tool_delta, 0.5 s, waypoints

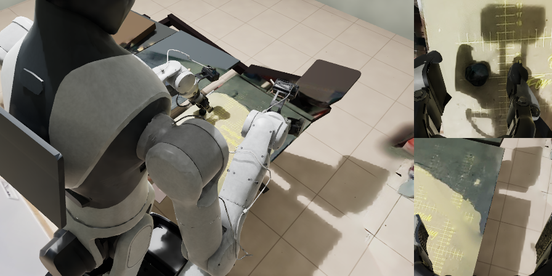R 249 778 698, 41 58 70, 87 -2 -49, 120. L -6 940 919, 36 87 32, 66 0 -75, 64. Camera 982, 0 78 62, 100 -1 0

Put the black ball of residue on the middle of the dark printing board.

L483498517500499500499
